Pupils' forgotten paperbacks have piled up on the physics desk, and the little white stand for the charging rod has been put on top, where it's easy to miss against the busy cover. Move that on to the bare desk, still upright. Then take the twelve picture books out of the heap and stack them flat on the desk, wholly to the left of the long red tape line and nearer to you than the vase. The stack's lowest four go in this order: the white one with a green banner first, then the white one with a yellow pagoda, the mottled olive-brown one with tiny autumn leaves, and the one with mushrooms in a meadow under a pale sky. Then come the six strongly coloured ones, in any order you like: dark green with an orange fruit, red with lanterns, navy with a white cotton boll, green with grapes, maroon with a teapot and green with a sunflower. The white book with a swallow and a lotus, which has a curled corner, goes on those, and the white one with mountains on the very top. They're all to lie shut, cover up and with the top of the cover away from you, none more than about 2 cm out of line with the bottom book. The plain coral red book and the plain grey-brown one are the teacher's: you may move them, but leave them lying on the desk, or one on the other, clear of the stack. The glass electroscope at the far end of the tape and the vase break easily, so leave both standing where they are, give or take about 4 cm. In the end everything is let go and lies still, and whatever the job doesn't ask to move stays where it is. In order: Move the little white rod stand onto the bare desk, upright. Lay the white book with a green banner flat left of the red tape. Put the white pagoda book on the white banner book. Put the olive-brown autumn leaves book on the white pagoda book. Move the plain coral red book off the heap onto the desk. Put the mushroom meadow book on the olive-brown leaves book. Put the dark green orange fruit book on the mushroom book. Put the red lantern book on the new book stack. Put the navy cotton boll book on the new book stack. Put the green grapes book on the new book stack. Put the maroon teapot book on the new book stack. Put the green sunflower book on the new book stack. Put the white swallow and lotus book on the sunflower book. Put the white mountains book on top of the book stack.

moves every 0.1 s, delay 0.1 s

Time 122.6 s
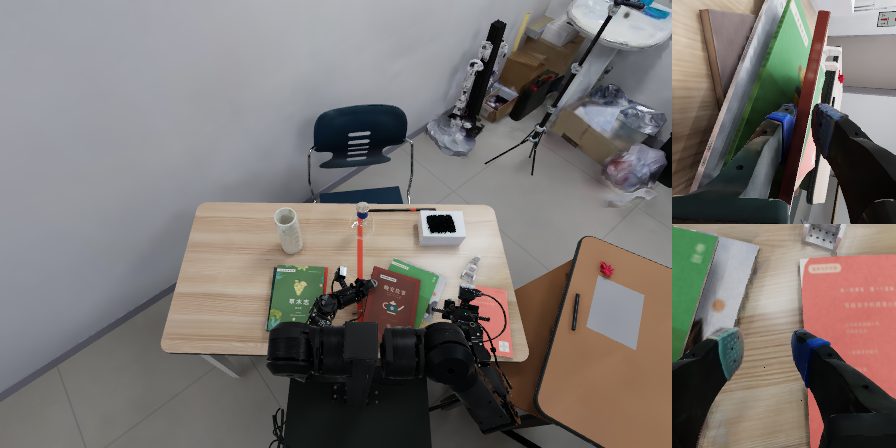C557 R593783354514572567598501478031e583725268 L527785371580535548536407508011e471745298

R502499503 L495455500502499498491
R502499502 L492456499501499498494
R502499502 L475468500502498499494
R502499501 L460479501504498499494
R502499501 L444493502503496501494e486497489
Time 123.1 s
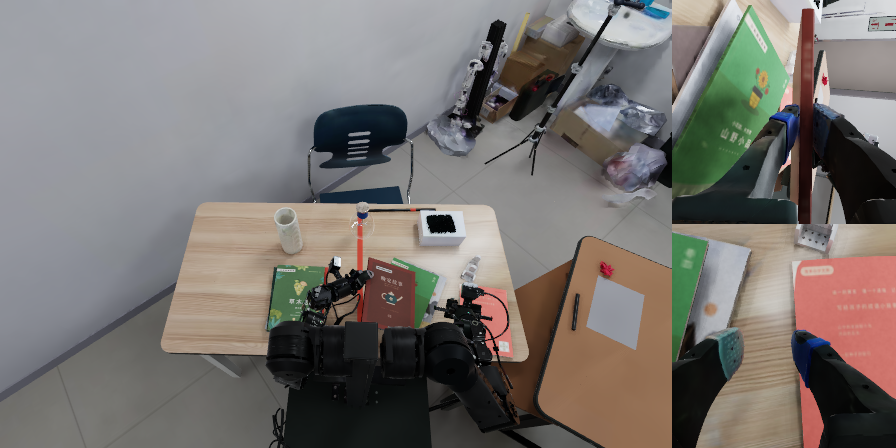C557 R593783354514572568597501478031e583726268 L518768372580533551535407506008e466744293

R501499501 L441496502503496501494e489497490
R502499501 L440497502502495500494
R502499501 L441497501502496500494
R502499501 L439499502502496501494
R501499501 L439498502503496501494e489497505
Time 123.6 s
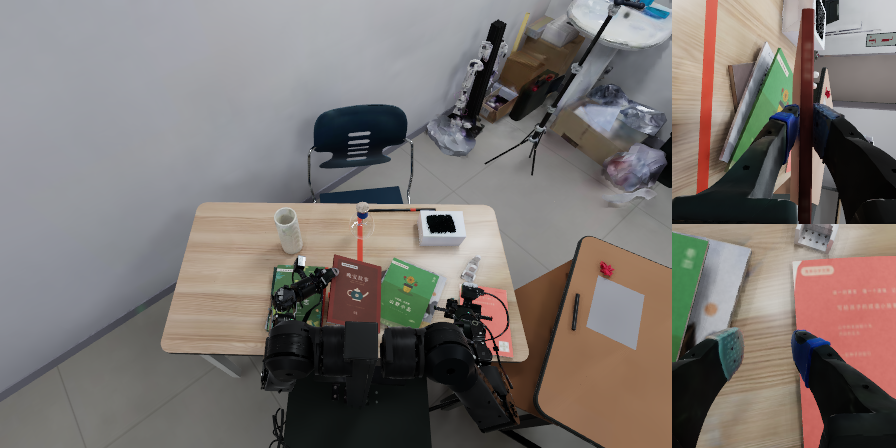C557 R593783354514572568598501478031e583726268 L490767374576532556536407504008e458743291

R501499501 L439497503503496501494e497500510
R501499501 L439495505503495500494
R501499501 L441493507504495499494
R501499501 L439493507504495500494
R501499501 L447494507504496504494
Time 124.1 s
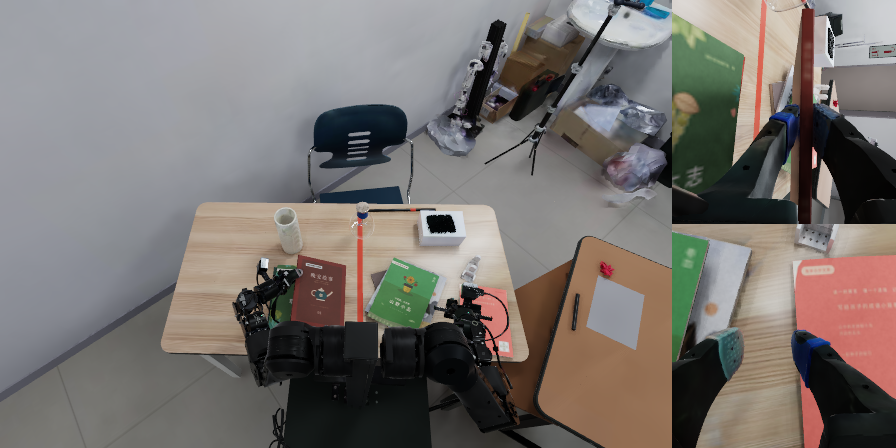C557 R593783354514572568597502478031e583726268 L464769374573532560538408503008e454741295

R501499501 L455496507504496508494
L471499505503498509494e493496511
L482501503501499509494e499499508
L493498503502499504494
L499496503
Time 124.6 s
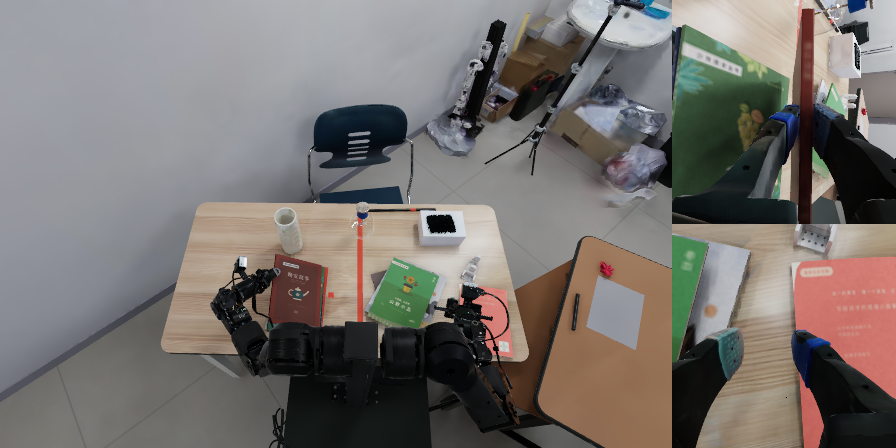C557 R593783354515572568597502477031e582726268 L447770376566541563552414502008e449739301

L501496503
L501496502
L500496502
L500496502
L500496502
L500496502
L500497502
L500497502
L500497501
L500497501
L500497502
L500497501
L501497501
L501497501
L500498501
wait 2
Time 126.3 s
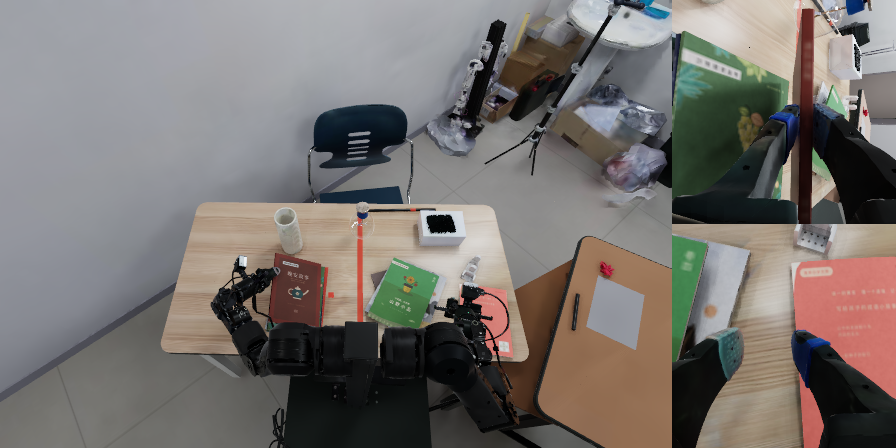C557 R593783354515572568597502477031e582726268 L448769376566540564551414501008e449739301

L500498501
L500498501
hold
hold
hold
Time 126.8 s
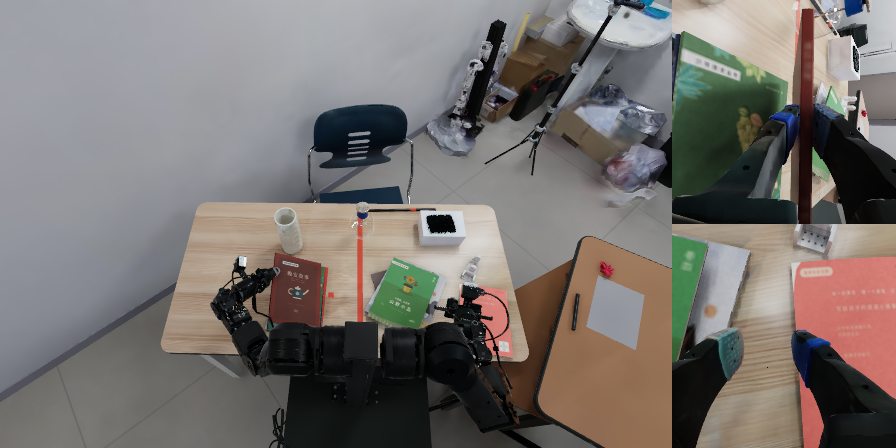C557 R593783354515572568597502477031e582726268 L448769376566539564551414501008e449739302

hold
L500503501500500500507
L500507501
L499515501499501502500
L498520501499501504500
L495522501499501511500
L492522500499500517500
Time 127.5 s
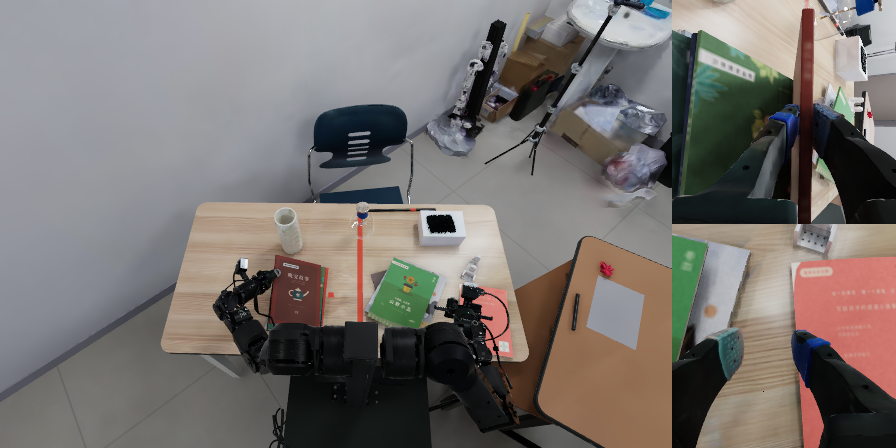C557 R593783354515572568597502477031e582726268 L447775377564540565553415500008e450739303

L492525498498501521509
L494527496498502523500
L496529493496502522514
L499529491495502520505
L504521492496502512516e497499487
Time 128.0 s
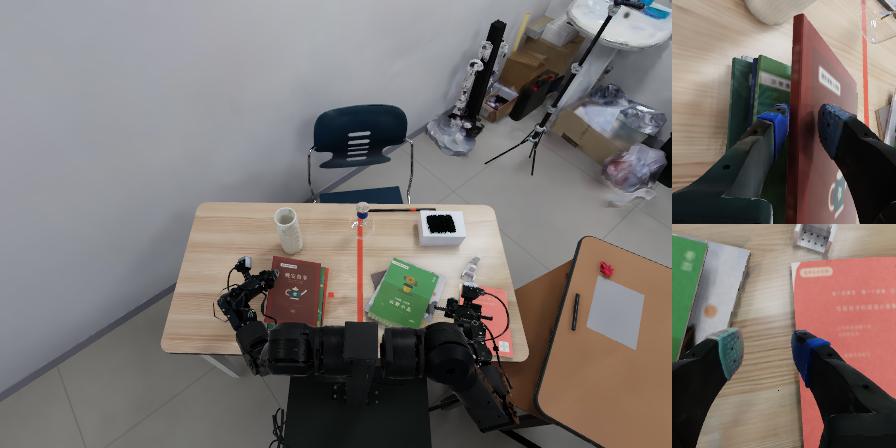C557 R593783354515572568597502477031e582726268 L442784379544561566580440501024e450739301

L506509495498502506513e493498489
L505505493497503504526
L504499495499502503519
L502496497499501502527
L499495496499501501518
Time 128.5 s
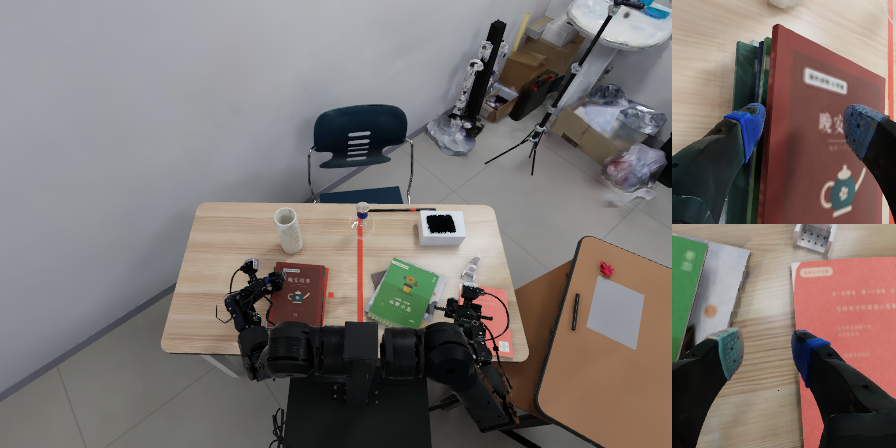C557 R593783354515572568597502477031e582726268 L445784379542562566583444500060e449739297

R494500504501501500500 L496488495498502501523e488494493
R489500507503503501500 L493481495498501502514e485492491
R476502513507505503500 L500481494497503502513
R469502517509508504500 L512486494496504500506
R467502518509507504500 L516489495496504499500
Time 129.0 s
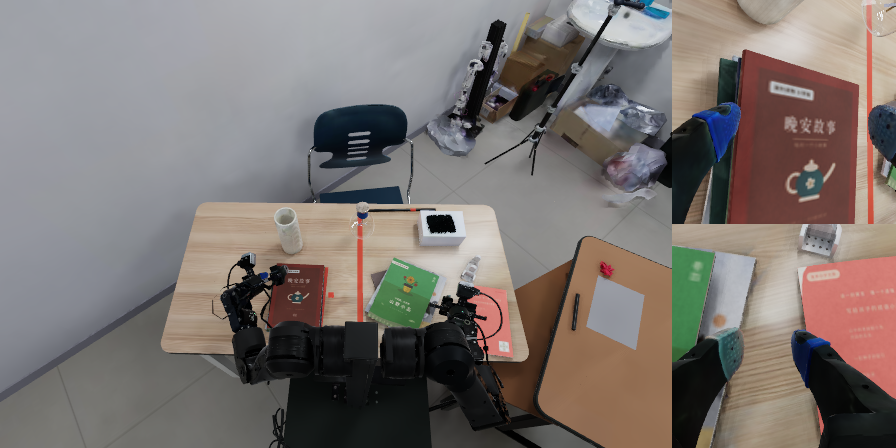C557 R587784358520568571595505469031e577730270 L446775379545562565581441500087e447738295

R472506515507505503500 L525494496496505497500
R477511513506504502500 L534501495496506495500
R478516511504504502500 L541504495495507494500
R486511506502503502500 L527504496496505496500
R493509503 L526503497497505497500
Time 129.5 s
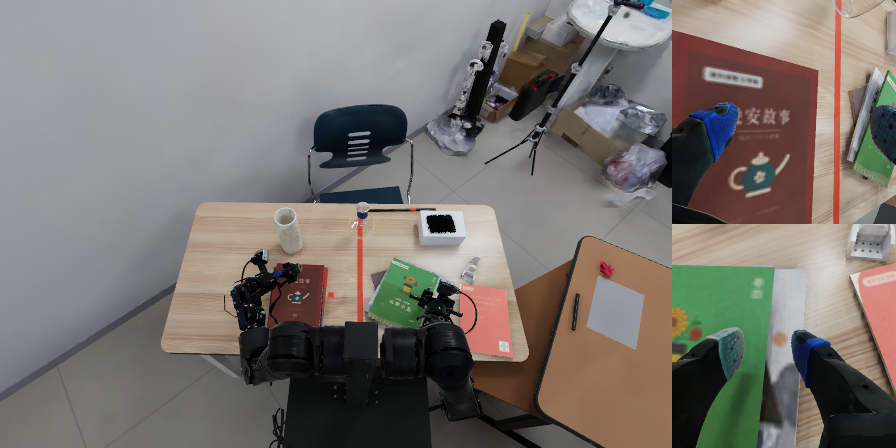C557 R577788364523561576592512463031e568737274 L458773378553561559576436498087e449739295

R499511502 L532502498496505496500
R498514502 L542501497495506494500
R497510501 L527501498497504496500
R496506501 L527502498498505496500
R496503502 L532502498496505496500
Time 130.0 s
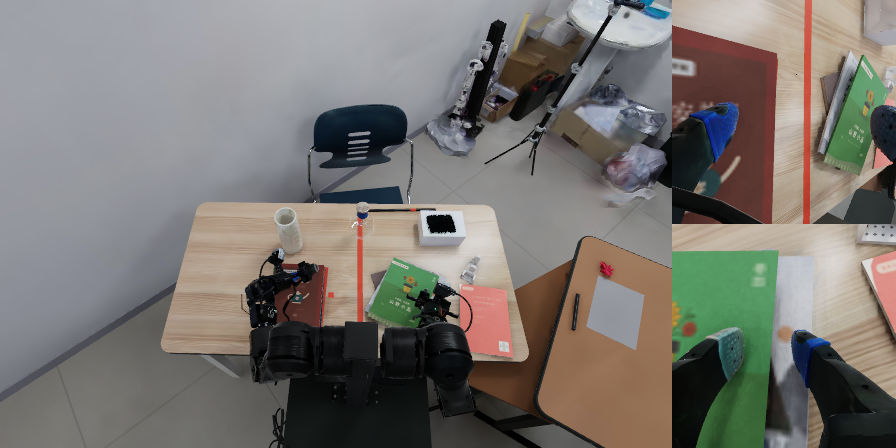C557 R576792365524561575592512462031e566739276 L472772377561559553570429497087e454741296

R495504501 L541502497495507494500
R496503501 L528501498498505497500
R492503500 L527501498498504497500
R489503500 L532502498496505496500
R486503500 L541501498496507494500
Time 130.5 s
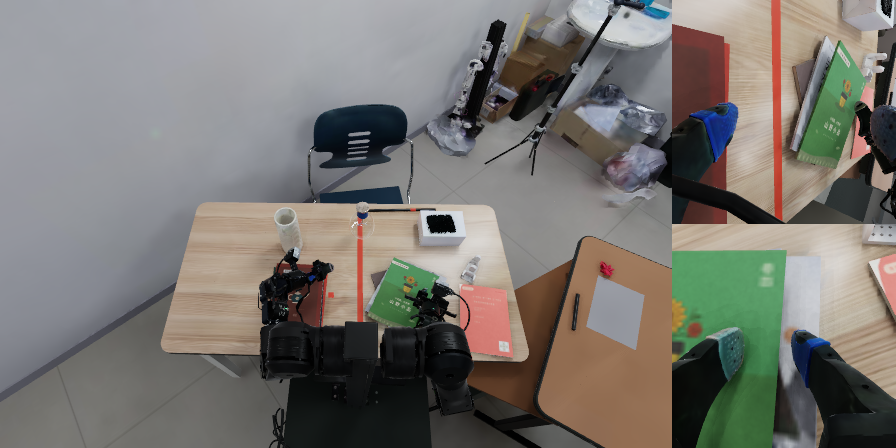C557 R574793366524560576592512462031e565739277 L488772376571555545563422496087e459743298

R491503500 L527501498497505496500
R489504499 L527502497497504496500
R486504499 L532502498496505496500
R482505499 L541501497496506494500
R486504499 L527501498498505497500
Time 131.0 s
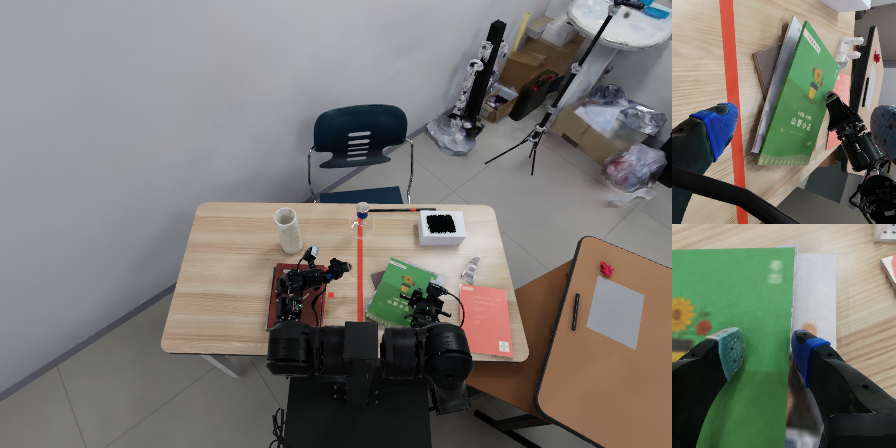C557 R570793367525560576592511461031e562740278 L504771376579549537554416496087e464744301

R486505499 L527504498497505497500e503500507
R485505499 L532506499497505496500e504499510
R483505499 L532506497497505496500
R483505499 L521514499498504498500
R485504499 L514521500499503499500
